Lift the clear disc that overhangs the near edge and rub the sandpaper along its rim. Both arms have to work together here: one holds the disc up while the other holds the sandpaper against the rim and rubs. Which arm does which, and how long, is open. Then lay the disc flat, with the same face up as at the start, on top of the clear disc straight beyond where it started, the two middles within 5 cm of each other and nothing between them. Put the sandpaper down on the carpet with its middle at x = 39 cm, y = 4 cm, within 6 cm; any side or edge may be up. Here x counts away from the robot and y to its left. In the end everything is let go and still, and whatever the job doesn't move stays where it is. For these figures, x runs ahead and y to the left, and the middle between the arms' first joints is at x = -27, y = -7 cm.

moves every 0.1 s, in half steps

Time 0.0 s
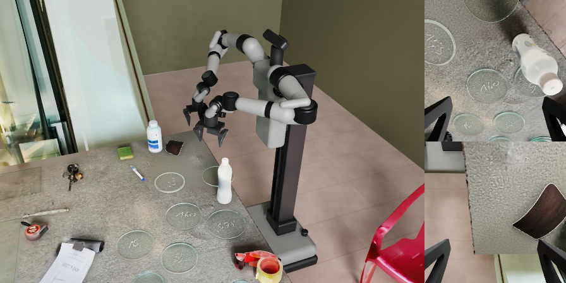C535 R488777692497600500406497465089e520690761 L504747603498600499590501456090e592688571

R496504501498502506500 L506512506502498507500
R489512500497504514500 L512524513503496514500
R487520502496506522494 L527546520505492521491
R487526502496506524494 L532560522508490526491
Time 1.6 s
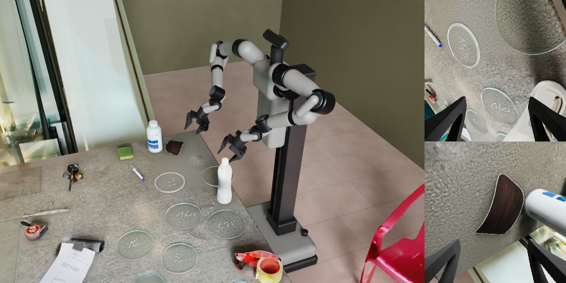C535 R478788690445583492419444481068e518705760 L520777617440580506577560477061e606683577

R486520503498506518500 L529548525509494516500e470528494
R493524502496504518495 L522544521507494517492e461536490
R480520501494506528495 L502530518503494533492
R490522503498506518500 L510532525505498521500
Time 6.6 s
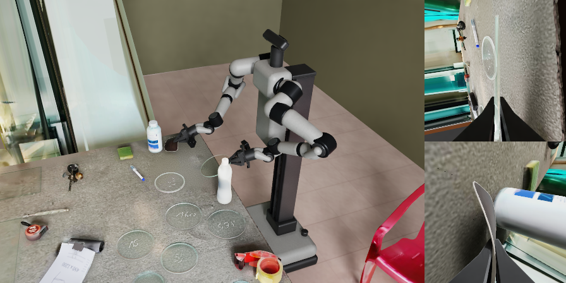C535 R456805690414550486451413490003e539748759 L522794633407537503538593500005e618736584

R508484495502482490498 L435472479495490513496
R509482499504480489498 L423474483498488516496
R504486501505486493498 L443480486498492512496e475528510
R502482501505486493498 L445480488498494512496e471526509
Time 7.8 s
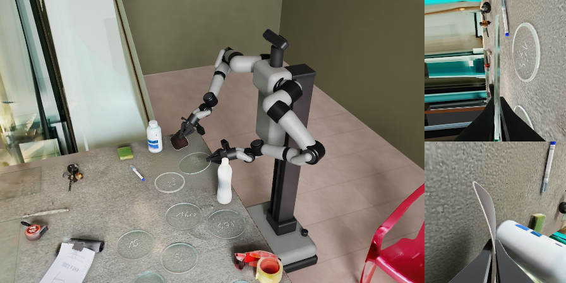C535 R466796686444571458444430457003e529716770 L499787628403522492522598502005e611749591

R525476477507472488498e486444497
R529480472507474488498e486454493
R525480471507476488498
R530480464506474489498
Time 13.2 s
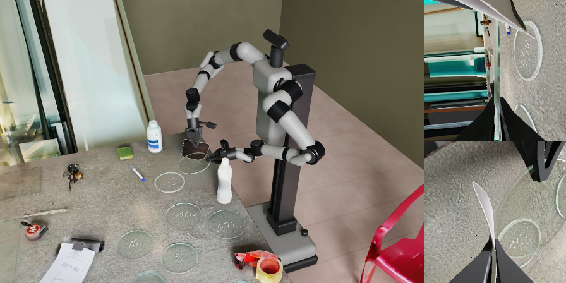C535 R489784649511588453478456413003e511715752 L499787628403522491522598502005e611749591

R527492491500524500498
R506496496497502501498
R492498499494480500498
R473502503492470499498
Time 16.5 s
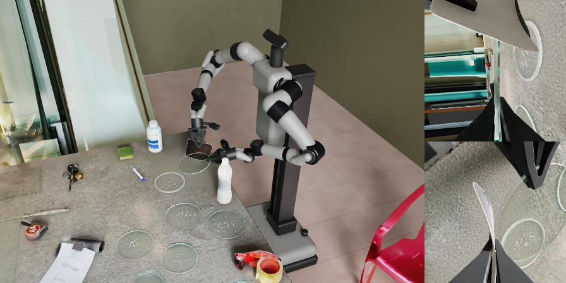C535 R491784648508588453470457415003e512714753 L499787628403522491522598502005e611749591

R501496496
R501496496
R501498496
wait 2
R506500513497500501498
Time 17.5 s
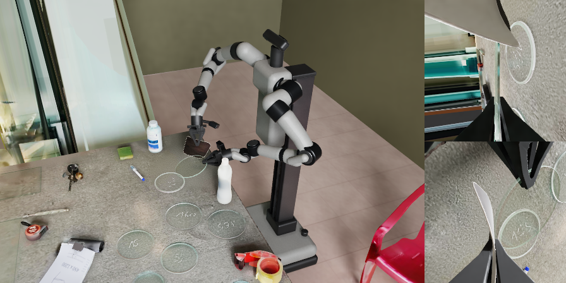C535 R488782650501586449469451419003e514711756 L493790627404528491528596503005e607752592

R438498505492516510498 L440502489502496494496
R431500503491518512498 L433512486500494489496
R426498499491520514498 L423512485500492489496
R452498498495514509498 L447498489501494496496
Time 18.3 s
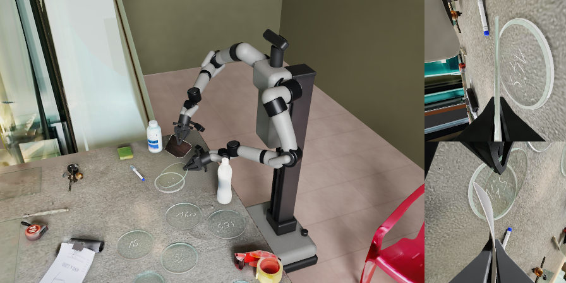C535 R466780648477578442462438432003e513715754 L471798624411543485542590507005e590759597

R451502501495514509498 L473486492
R434502500491518512498 L492490493
R429500502491520512498 L495494492
R461504503496512505498 L495494492
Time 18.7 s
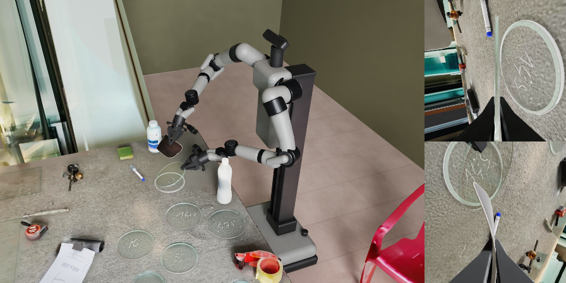C535 R456779647467573440460432439003e512719752 L469797624411543485542590507005e588759598

R469504504498508506498 L495494492
R462502505497510508498 L494492494
R459502508495512507498 L495494496
R466504507496510505498 L497496497
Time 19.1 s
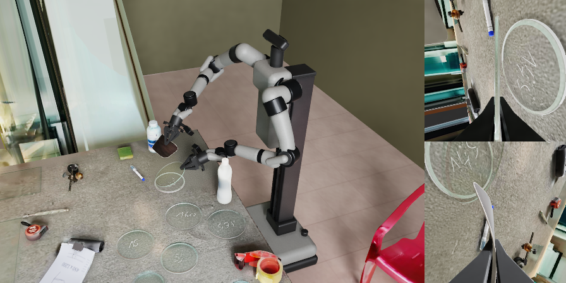C535 R451778646461570440460428443003e511721750 L468796623411542485542591507005e588759598

R472506507499508504498
R476504508499508504498
R478502509499506504498
R478506509499506504498
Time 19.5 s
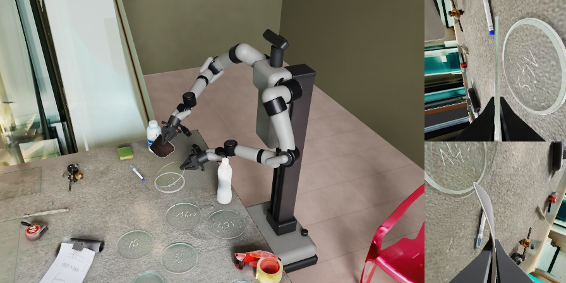C535 R448778646457568440460427445003e511722749 L468796623411542484542591507005e588759598

R478506509499506504498
R480506508499506502498
R482504508
R486504510
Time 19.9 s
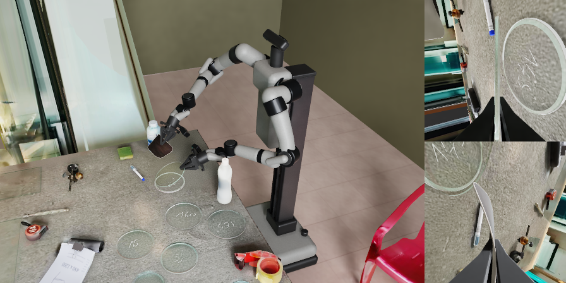C535 R446778645456567440460426447003e511723748 L468796623411542484542591507005e588759598

R490506511
R489506513
R489506513
R493504508
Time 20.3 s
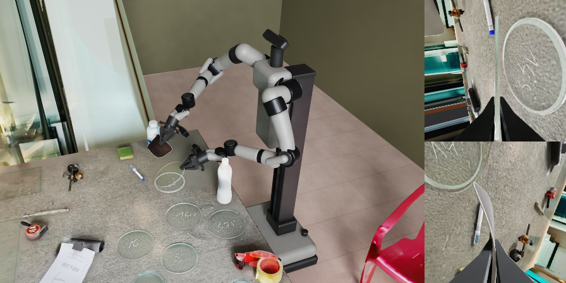C535 R445778646455567441459426447003e511723748 L468796623411542484542591507005e588759598

R496504505
R497502503
hold
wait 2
L504512499500500500507
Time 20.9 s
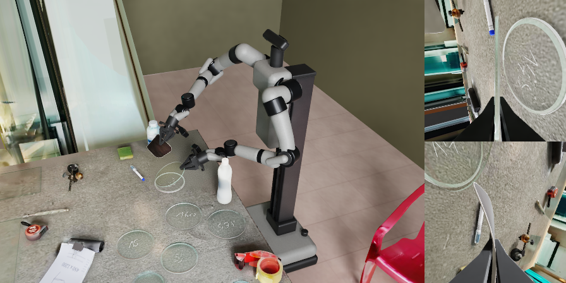C535 R445778646455567441459426447003e511723748 L468796623411542484541591507005e588759598

L509524499
L512530502501502498514
L513530511504504495510
L512530513503502491511
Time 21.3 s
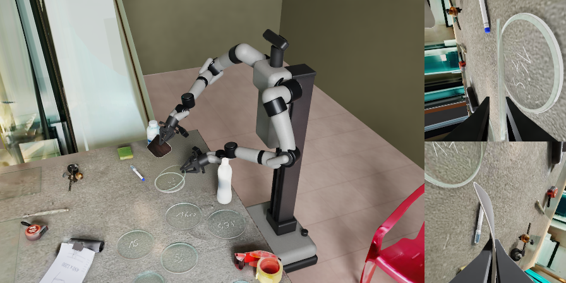C535 R445778646455567441459426447003e511723748 L469799622411542484542591507016e588759598

L514532509504502489505
L516536510505502487510
L515536512503502486508
L517538512503502486511
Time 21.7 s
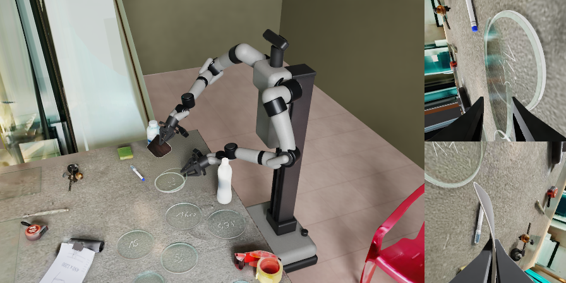C535 R445778646455567441459426447003e511723748 L470804621414548484547588508028e588759598

L517536512503502486508
L526530516504502489506
L536524517503502491500
L541516515504502495500
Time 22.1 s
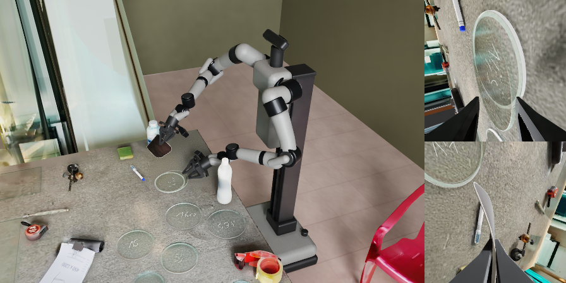C535 R445778646455567441459426447003e510723748 L474807622416552484551585508036e590759598

L545512516
R497508484497502501498 L555492518
R496512464497504503498 L565474521
R504514461 L555478518
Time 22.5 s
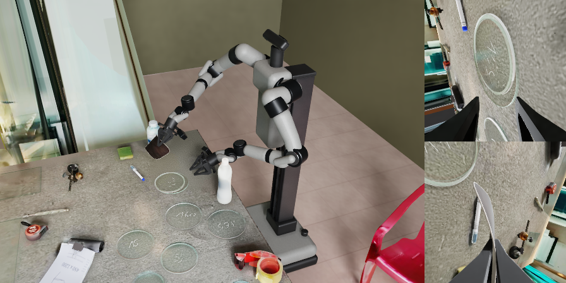C535 R443779643452565441459424449003e510726745 L483802624416552485551586509036e596756594

R507516445495500502498 L553486513500500494518
R500526436494502504498 L558484515500500494518
R507534422493502502498 L563478521501502496509
R514522443 L545492512
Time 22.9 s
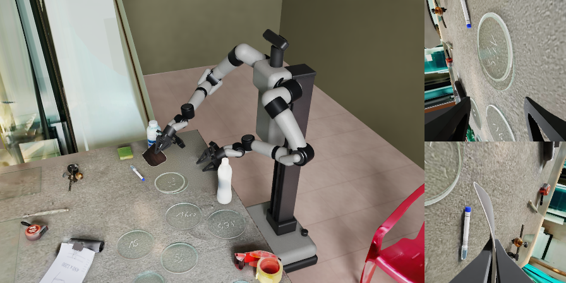C535 R441783632448561441461421453003e509733736 L492796626416552485551585509053e601751590

R510518444494500500498 L543492511501502496519e509472480
R501522439494504504498 L550482514501502496519e509466476
R505528423492504504498 L557472514501502498510
R513516441 L536484507
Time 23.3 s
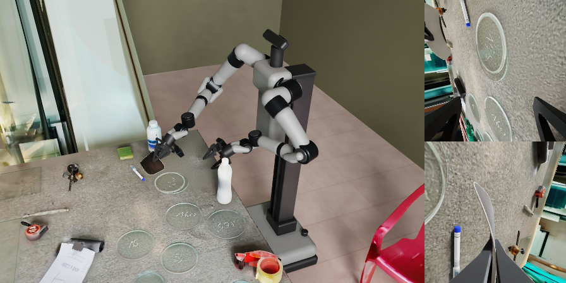C535 R439787621444557440461418457002e508739725 L500792628417553485552585509071e603745587

R510518444496500501498 L539486510501502498519
R501522439497502503498 L548480513501500496519e505464481
R503524420492502504498 L560476515501500496510e504456476
R509510439493500502498 L532482505
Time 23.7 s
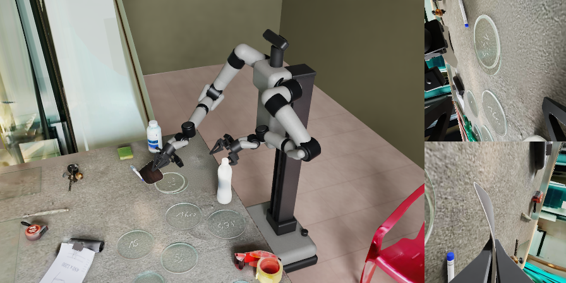C535 R439792610442555440463416460002e509743713 L509789630417554485554584510089e604740584

R505512446496502501498 L509490499
R496522441496504505498 L503500503
R501524428492502504498 L505502504
R506530425491500501499 L505502504e486486491
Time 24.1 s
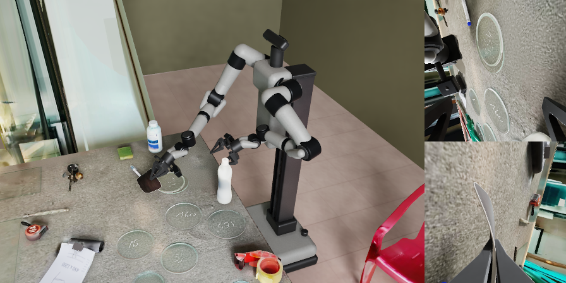C535 R437797600438551441464414464002e512744698 L510787630417554485553584509089e604739583

R497538437493500502499 L505502504e483484489
R498552453
R499528455496496501498 L501504503
R512526466499496497498 L501502503
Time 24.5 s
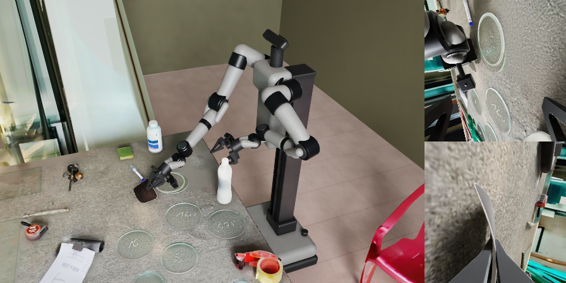C535 R432806596436549441466413465002e514740680 L510787630417553485552585509089e602737582

R520510469497496497514e523518477 L503504503
R527518484498498493512 L504504501e484486492
R516512497501498496522 Le480484491
R508502503500498500514 L494494498
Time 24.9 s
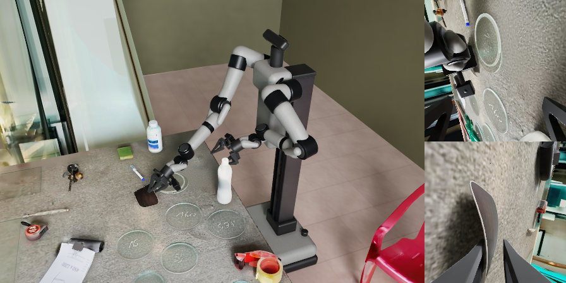C535 R436808593438549440464413466022e516741678 L510788630417554485553584509089e600736581

R501494503502500501521
R497492501501500503515
R508488507499498502508e487492525 L503502499
R513496511e487496531
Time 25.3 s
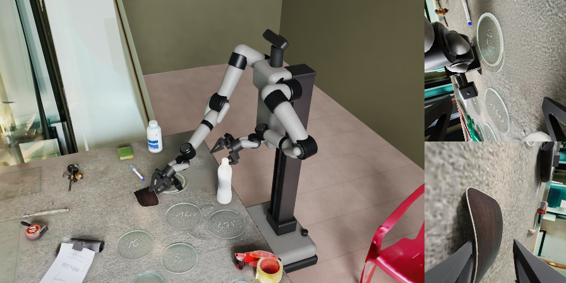C535 R439808593439550439463413466039e514739681 L510787630417554485553584509089e599736581

R511498529 Le486488493
R513490541 Le484486492
R529484538 L496496499
R523468547502500501510
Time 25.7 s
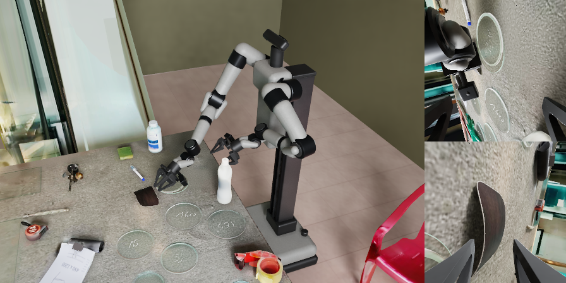C535 R444805599437548439464412468041e511740694 L510787629417554485553584509089e598735580

R521460552504500499510
R520456552504500499506
R518458556504498499522
R519462560503498499522
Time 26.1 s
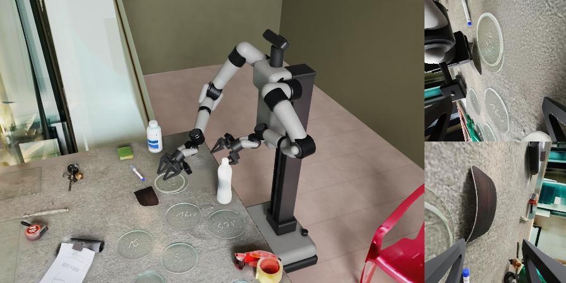C535 R448795608437548439465412468062e507738710 L510787630417554485553584509089e597735580

R516466561503500499512 Le487490495
R513480547 Le487488495
R515484535505498498522
R516484531504498495522
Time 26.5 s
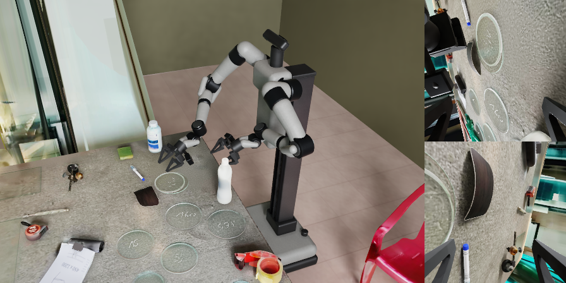C535 R450789617437548439465412467083e506733721 L510787630417554485553584509089e596734580

R516484527503498497512
R509490527
R514496520
R514496516
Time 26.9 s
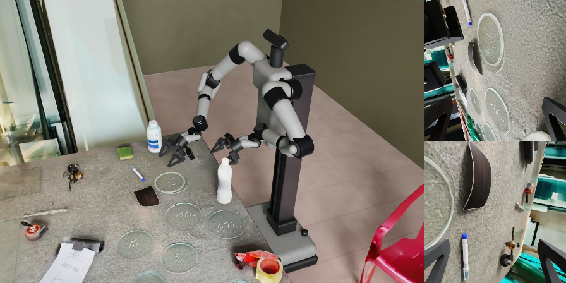C535 R451786622436548440465412467089e506730726 L510787629417554485553584509089e596734580

R513498511
R511498510
R512500509
R512500509
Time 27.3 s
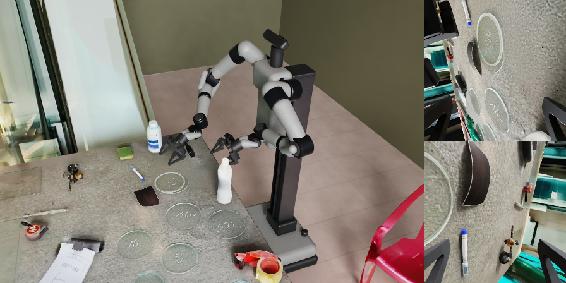C535 R451784624436548440466412467089e506729728 L510787630417554485553584509089e595733580

R512500509
R512502507
R509504503 Le492494497
R511508500 Le492492497
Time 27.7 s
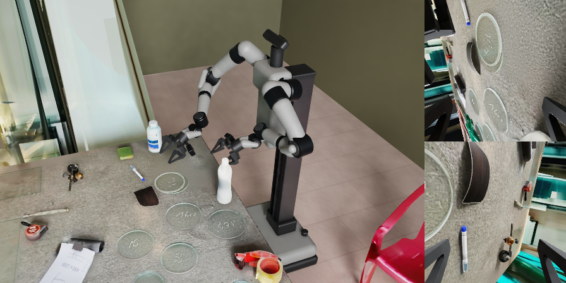C535 R451783625436548440466412467089e506728729 L510788630417554485553584509089e595733580

R511508498
R511508498
R507504498
hold
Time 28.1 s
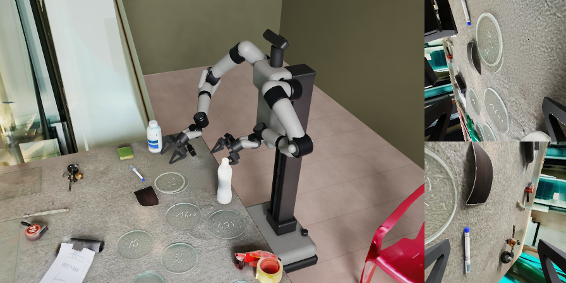C535 R453784625437549440465413466089e505728729 L510787630417554485553584509089e595733580

hold
hold
hold
hold
hold
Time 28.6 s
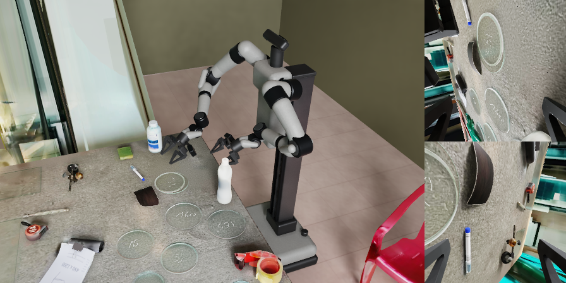C535 R453784625437549440464413466089e505728729 L510787629417554485553584509089e594733580

hold
hold
hold
hold
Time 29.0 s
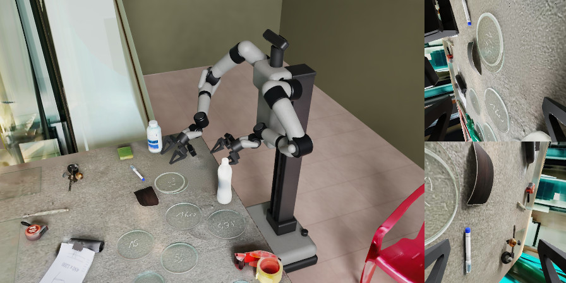C535 R453784625437549440464413466089e505728729 L510787630417554485553584509089e594733580

hold
hold
hold
hold
